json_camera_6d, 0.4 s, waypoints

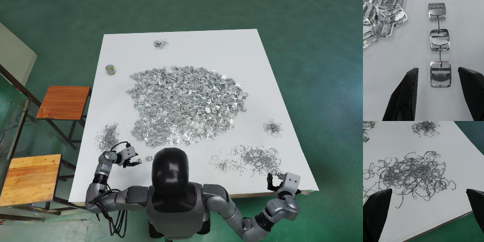R 421 243 861, 24 -40 89, 95 30 -12, 82. L -228 197 1039, 67 16 72, 30 83 -46, 43. Camera 1038, 0 -49 -87
{"right": {"position": [0.421, 0.243, 0.861], "rotation": [0.218, -0.866, -0.449, 0.946, 0.301, -0.121], "gripper": 0.082}, "left": {"position": [-0.228, 0.197, 1.039], "rotation": [0.680, -0.526, -0.511, 0.297, 0.835, -0.464], "gripper": 0.043}}

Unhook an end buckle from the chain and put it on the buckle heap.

{"right": {"position": [0.421, 0.244, 0.861], "rotation": [0.219, -0.866, -0.449, 0.946, 0.302, -0.121], "gripper": 0.082}, "left": {"position": [-0.227, 0.215, 1.059], "rotation": [0.676, -0.539, -0.503, 0.296, 0.823, -0.484], "gripper": 0.043}}
